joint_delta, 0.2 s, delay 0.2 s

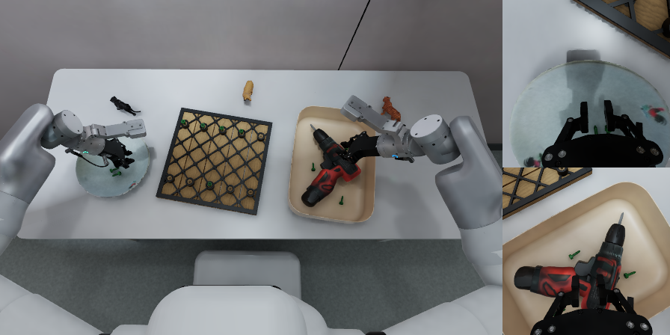R joints 48 68 -39 -105 27 61 61, 439 -267 172, 29 41 -87, 81 -58 0, 21. L joints -73 67 81 -82 -18 34 -67, 456 356 62, 12 -23 -96, -92 -38 -3, 20. Camera 138 -9 909, 32 -1 -95, 0 -100 1

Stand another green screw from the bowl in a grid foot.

R500500500500500500500499 L436475601460682577389499
